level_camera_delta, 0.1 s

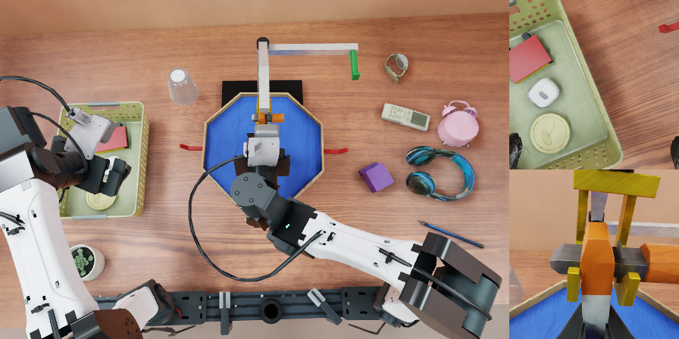R 6 660 303, 0 13 99, 100 -2 0, 12. L -299 667 238, 17 89 43, 93 0 -38, 93. Camera 895, -1 95 32, 100 1 0

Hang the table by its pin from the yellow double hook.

R500502498499500501488 L500500500500500500501
